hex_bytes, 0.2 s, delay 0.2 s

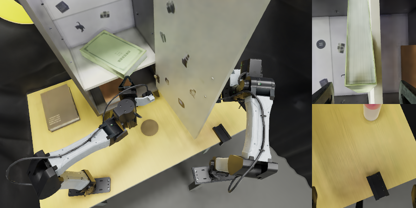R 297 669 425, -5 89 45, 100 2 7, 98. L -126 624 458, -9 2 100, -1 100 -2, 68. Camera 971, -1 87 50, 100 2 0

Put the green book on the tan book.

8008008008008008000007FD7F57FC80B7FA7F1536
